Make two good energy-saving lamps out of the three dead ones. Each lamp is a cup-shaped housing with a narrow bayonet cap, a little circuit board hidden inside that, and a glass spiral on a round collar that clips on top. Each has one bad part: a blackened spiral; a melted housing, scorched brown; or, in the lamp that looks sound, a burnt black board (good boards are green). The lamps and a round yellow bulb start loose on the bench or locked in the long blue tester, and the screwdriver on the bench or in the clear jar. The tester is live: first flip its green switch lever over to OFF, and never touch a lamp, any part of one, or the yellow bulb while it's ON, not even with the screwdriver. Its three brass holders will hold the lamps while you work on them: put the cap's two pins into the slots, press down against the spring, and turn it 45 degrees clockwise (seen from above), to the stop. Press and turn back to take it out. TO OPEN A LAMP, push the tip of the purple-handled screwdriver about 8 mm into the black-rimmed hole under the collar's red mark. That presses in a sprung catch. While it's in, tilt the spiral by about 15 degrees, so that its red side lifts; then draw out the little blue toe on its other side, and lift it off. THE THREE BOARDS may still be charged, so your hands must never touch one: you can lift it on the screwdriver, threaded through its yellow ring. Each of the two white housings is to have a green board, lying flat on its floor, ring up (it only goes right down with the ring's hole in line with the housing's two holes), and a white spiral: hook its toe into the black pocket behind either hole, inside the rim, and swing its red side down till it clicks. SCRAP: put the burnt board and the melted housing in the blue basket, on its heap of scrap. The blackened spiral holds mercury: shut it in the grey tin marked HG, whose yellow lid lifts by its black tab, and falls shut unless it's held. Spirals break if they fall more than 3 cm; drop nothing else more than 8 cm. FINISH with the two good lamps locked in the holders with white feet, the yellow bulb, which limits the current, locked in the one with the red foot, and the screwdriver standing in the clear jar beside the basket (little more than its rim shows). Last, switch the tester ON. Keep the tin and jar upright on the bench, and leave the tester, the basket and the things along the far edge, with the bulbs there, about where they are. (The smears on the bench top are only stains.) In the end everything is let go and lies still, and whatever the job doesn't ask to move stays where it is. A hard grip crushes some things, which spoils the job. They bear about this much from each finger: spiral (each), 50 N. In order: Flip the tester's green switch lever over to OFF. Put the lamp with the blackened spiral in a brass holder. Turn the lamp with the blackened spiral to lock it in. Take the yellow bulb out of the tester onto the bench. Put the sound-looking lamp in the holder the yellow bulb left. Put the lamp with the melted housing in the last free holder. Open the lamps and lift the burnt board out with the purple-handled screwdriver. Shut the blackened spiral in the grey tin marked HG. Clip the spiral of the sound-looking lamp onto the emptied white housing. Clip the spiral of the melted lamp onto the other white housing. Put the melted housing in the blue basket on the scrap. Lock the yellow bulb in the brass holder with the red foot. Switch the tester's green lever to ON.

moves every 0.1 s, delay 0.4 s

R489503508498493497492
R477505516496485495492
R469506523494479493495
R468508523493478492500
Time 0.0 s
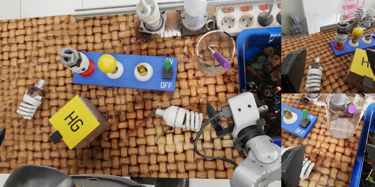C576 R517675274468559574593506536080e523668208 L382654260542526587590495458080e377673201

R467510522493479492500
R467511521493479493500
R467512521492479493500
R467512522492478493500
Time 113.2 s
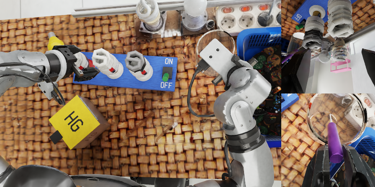C576 R518680296485585550571474565018e526653232 L439663296538588530433504575068e392618253

R504480491506500501490 L509502501500501500500
R504480492506500501490 L508501502500501500500
R504482491508500501490 L510502502
R505485489510500502490 L510502502500502500500
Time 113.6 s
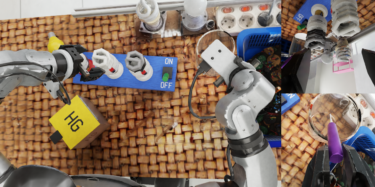C576 R518676294484584552571474565018e527651230 L442664296538588529435503576068e395618255

R505484488512499503490 L511502502
R504482491513499503490 L510502502500502501500
R504484490513499502490 L510502502
R503487490513499502490e499511479 L510503502500502501500
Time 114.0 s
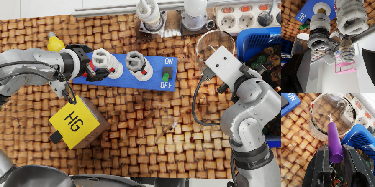C576 R520672291482580557572472563018e528652226 L445664296538588528437503578068e397618256

R504489490512499502490e497511479 L509504501
R503488491512499502490 L508503502500501501500
R501490494509499501490 L505502502
R502493494507499500490 L505502502500501501500
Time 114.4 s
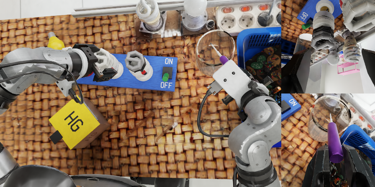C576 R521669287479572566574468559018e528657219 L449666296538589526439502579068e400618257

R502496494507499500490 L505502502
R502499492507499501490 L506503502500501502500
R501498493507499501490 L505503502
R501496494506499500490 L504503502
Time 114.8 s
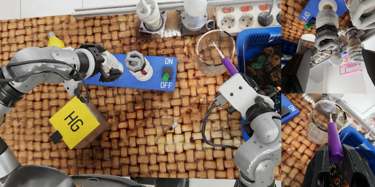C576 R523667284476563574576464555018e526662213 L452667296538589525441502581068e403618258

R501498494506499500490 L503502503500500501500
R501498494504499500490 L503502502
R500499495504499500490 L502502502
R500499495504499500490 L501502502500500501500
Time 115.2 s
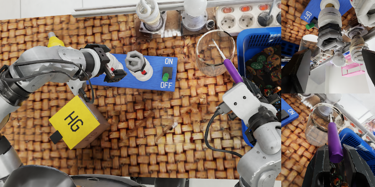C576 R524667282475556579577462551018e524666209 L455668295537590524443501582068e406619259

R499500494504499500490 L502502502
R499499494504499500490 L503502503
R499499495504498500490 L502502503500500501500
R499500495504498500490 L502502502
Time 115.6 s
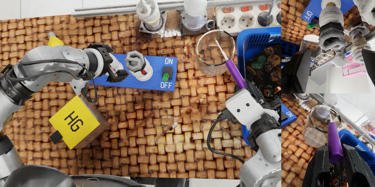C576 R524666281475551582578460549018e523668208 L456668296537590524443501582068e407619259

R499500495503498500490 L502502502
R499501494503498501490 L502503502500500501500
R499500494503498501490 L503503502
R499501495503499501490e497501491 L502502503
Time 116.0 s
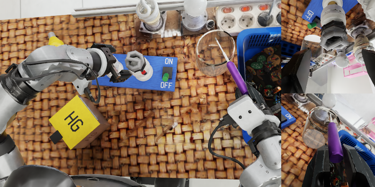C576 R525666279474546585578459546018e520671206 L458669295537590523444501583068e409619260

R498501496 L500501503
R498500498 L499500503
R497500499 L498500503
R498500499 L498500503
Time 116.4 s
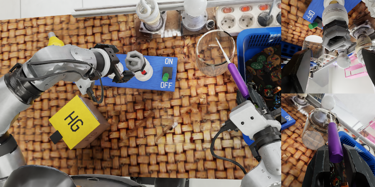C576 R526666277473541587579457544018e518673204 L459669295536591522446501584068e410619260

R498500499 L498500502
R498500499 L499500502
hold
hold
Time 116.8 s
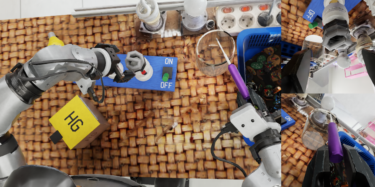C576 R526667277473540588579457543018e518673202 L460669296536591522445501584068e411619260

hold
hold
R496498504503497495490 L502505502
R492497507506495490490 L504511503
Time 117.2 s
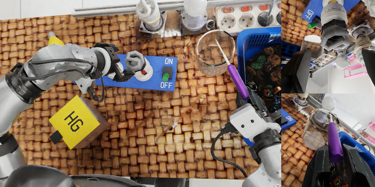C576 R525667277473540588579457544018e518673202 L459670296536591523445501583068e411620260

R491497508507495488490 L505513504
R491498509508495487490 L505513505
R489498509509495486490 L506513506501500500500
R490498509508495487490 L505512505
R488502505507494491490 L504510505
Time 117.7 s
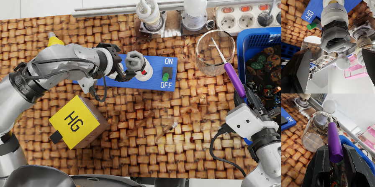C576 R523666278471538588574451546018e518673202 L460672296536591522445501584068e412621261

R487505501506493494490 L503508504
R486508499505493496490 L504508504
R486509498504493496490 L504508504
R488508498503495497490 L503507503
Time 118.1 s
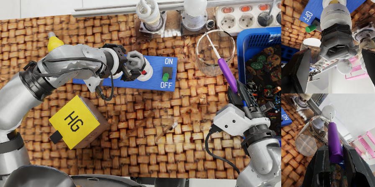C576 R520665280471534589563436545018e516675202 L462676298536591522445501584068e414623262

R490509496501496500490 L501504502
R491511494500496502490
R490512492499496504490
R489513491499495505490
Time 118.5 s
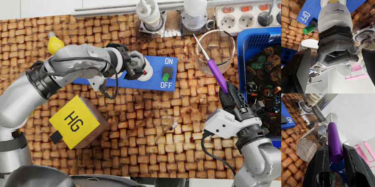C576 R515667280464530589555430546018e514677202 L463679299536591523445500584068e415625263

R487512491499495506490
R487512491499495506490
R487512491499495506490
R490509493499496505490
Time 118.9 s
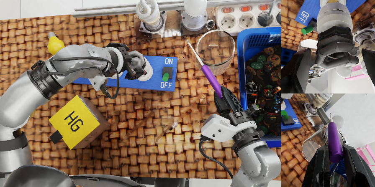C576 R512670277461530587554430548018e511678200 L463680299536591523445500583068e415626263

R490509493499496505490 L500500500501500500472
R490510492498496506490 L500500500501500500472
R489512490498495508490 L500500499500501500482
R489512490498495508490 L500499500500500499488
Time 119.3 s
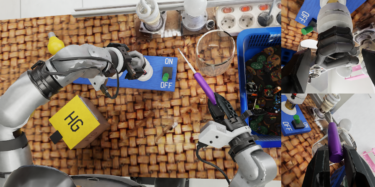C576 R509673274456529585555434551018e508679197 L463680299536590523445500583068e415626263

R488512490498495508490 L500500500500500500488
R488512490497496508490 L500500500500500500488
R490509492498497507490 L500500500
R490509491498497508490
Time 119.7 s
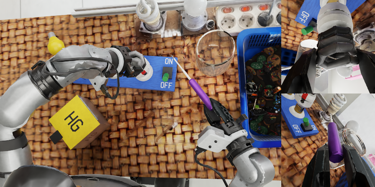C576 R506677271450527582556438555018e506680195 L464680299536590523445500584052e415626263

R490510491498496509490
R489512490497496510490e497497491
R489512490497496510490e498496490
R488512489497497510490
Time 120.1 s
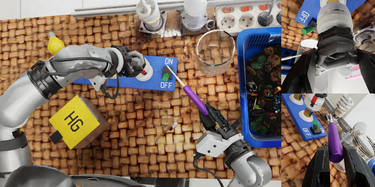C576 R503680268445526579558443559018e504680194 L464680299536590523445500584052e415626263

R490507493499498508490
R491508493498498509490
R491508492497498510490
R491510491496499512490e498497493
